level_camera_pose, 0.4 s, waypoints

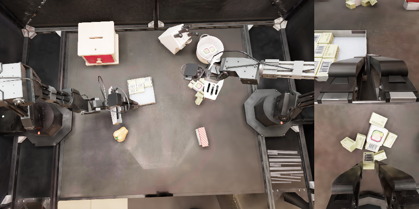R 208 832 253, -2 100 0, 28 1 96, 19. L -89 890 197, 89 42 14, 16 -1 -99, 1. Camera 917, 0 98 22, 100 0 0
R552708313498600500528501596019 L478722299589542514516499401001

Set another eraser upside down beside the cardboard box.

R534707318460592499493498600006 L478722299589543513515499401000
